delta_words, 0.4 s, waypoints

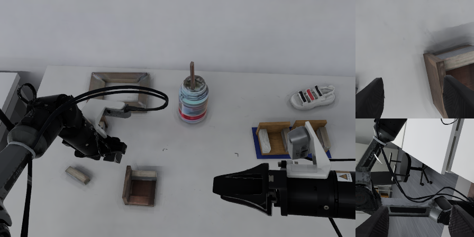R 68 413 162, -95 28 16, 30 94 16, 47. L -164 656 339, 23 97 11, 95 -20 -24, 46. Camera 762, 0 83 56, 100 0 0

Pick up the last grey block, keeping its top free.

R right 0 close 1 L left 45 down 23 near 9 tipnear 9 ccw 40 tipleft 5 open 1
